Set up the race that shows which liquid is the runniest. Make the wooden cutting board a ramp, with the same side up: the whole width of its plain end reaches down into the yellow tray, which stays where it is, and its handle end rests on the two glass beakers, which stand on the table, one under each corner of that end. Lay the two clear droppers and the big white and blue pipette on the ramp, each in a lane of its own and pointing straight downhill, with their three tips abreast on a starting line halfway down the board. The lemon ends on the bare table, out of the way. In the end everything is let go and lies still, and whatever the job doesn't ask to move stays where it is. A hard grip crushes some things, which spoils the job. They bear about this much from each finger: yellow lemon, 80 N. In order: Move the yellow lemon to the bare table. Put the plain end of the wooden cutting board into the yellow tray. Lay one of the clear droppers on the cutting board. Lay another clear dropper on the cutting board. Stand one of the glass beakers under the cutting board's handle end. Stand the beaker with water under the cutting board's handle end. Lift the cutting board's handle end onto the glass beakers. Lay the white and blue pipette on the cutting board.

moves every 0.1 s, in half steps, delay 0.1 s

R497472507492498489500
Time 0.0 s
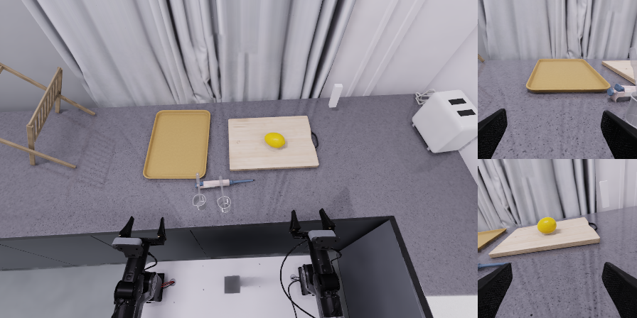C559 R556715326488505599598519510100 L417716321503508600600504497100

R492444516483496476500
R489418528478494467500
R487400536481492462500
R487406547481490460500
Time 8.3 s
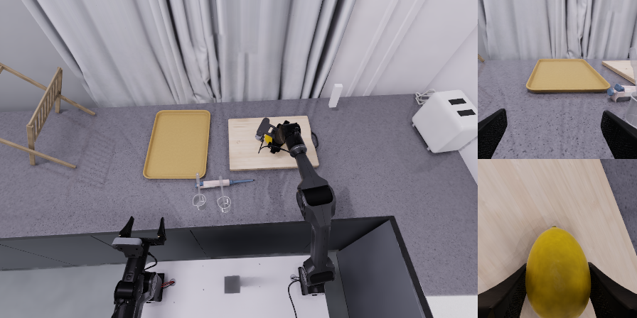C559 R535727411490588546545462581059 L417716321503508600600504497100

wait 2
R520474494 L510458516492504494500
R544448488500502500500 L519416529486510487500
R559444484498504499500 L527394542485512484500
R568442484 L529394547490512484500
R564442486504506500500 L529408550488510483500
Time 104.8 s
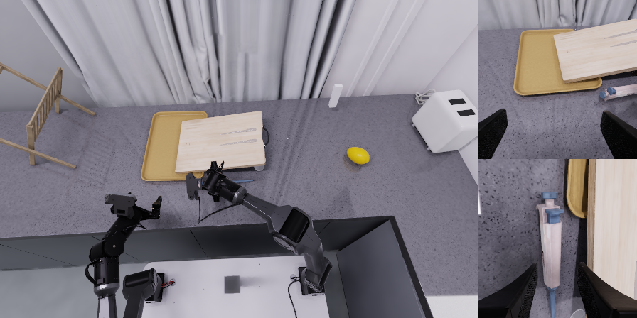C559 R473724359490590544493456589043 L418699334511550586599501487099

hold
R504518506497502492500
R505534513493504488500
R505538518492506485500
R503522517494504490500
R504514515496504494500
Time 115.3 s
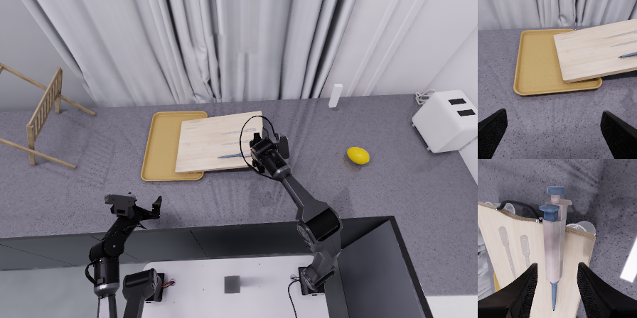C559 R514706379496584554513554417043 L418699334511550586599501487099

R499420428534478512540
R497452454523484509540
R495478482513490504521
R493498501506494501508
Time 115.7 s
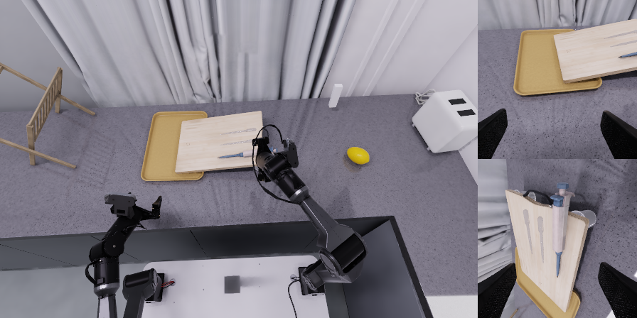C559 R515693368485575565516567427094 L418699334511550586599501487099

R490506506504494497500
R490504506504496497500
R490504506503496499500
R493504505
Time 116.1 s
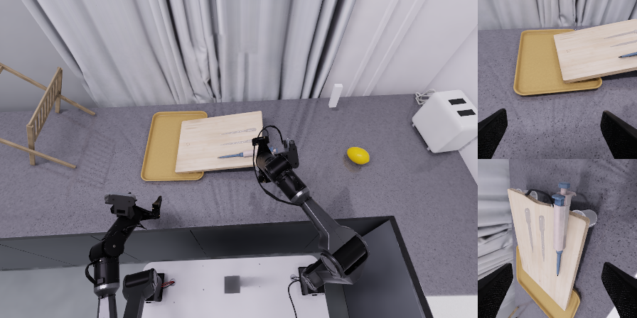C559 R514693368485574566517567428098 L418699334511550586599501487099

R496506505
R496506503
R496506503
R499504502
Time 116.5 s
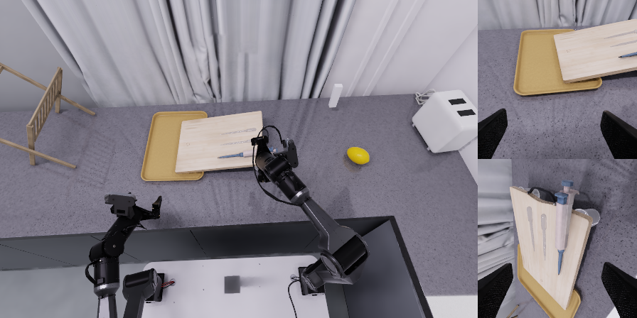C559 R514693368484573566518568429098 L418699334511550586599501487099

R499504502
hold
hold
hold
hold
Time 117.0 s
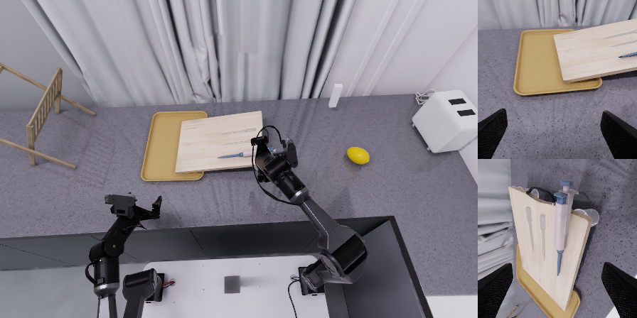C559 R514693369484573566518568429098 L418699334511550586599501487099

hold
hold
hold
hold
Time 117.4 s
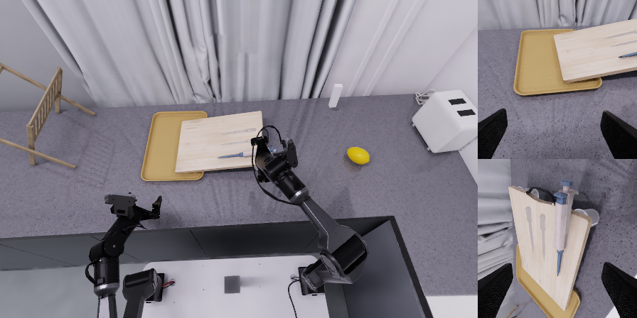C559 R514693369484573566518568429098 L418699334511550586599501487099

hold
hold
hold
hold
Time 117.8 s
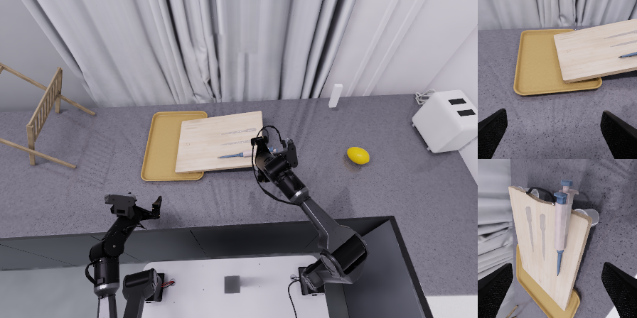C559 R514693369484573566518568429098 L418699334511550586599501487099

hold
hold
hold
hold
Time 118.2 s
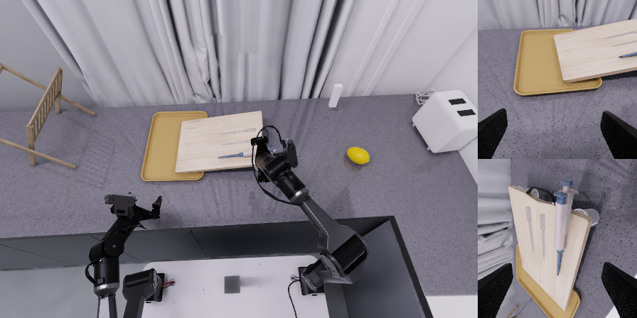C559 R514693369484574566518568429098 L418699334511550586599501487099

done
